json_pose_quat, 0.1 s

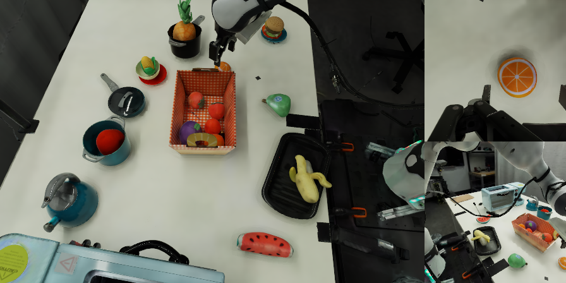R 551 -352 78, 0 2 -100, 50 86 1, 80. Camera 551 312 748, 2 -46 -89, -100 -8 2
{"arm": {"position": [0.551, -0.352, 0.078], "rotation": [0.004, -0.260, -0.966, -0.007], "gripper": 0.080}}

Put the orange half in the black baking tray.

{"arm": {"position": [0.553, -0.353, 0.030], "rotation": [-0.001, -0.261, -0.965, -0.002]}}
